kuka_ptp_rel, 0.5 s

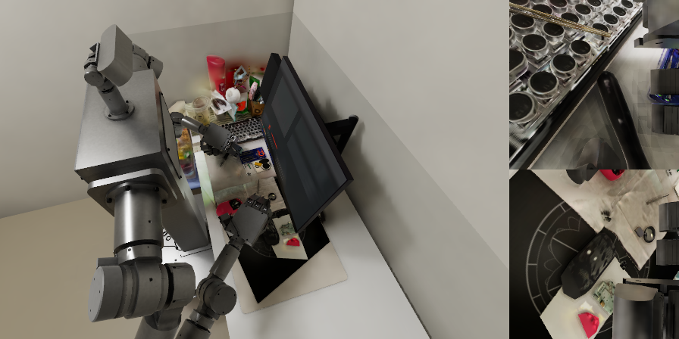R joints -130 58 -129 145 127 5 43, 267 -184 139, 7 28 -96, -96 -23 -14, 61, tips -61 -57 143, -75 -126 141, -51 -144 139, -6 -90 63. L joints -43 -70 -87 119 -117 -31 -39, 271 231 26, 12 19 -97, 94 -35 5, 40, tips -57 84 127, -62 130 122, -39 154 127, -11 105 32. Camera 181 -537 973, 16 55 -82, 96 -28 0

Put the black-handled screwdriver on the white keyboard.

R: GRIP(61.7)
L: PTP_REL {A1 -0.24, A2 -0.30, A3 -0.59, A4 0.09, A5 2.31, A6 -0.18, A7 -1.85}
L: GRIP(42.3)
